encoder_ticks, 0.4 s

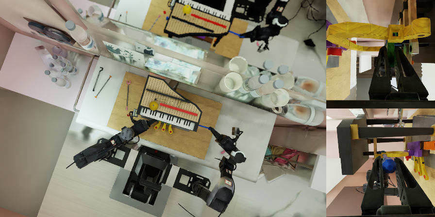R joints -7 99 -47 -58 70 95, 377 -208 239, 43 90 0, 1 -1 -100, 16. L joints -38 91 -36 -57 -3 -87, 331 71 234, 75 -66 1, -1 0 100, 8. Camera 329 46 1296, 6 2 -100, 36 -93 0
1973,3171,1508,1385,2845,3131,16,1615,3080,1640,1400,2011,1060,8

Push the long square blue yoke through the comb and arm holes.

1973,3171,1508,1385,2845,3131,0,1615,3077,1637,1405,2011,1060,0
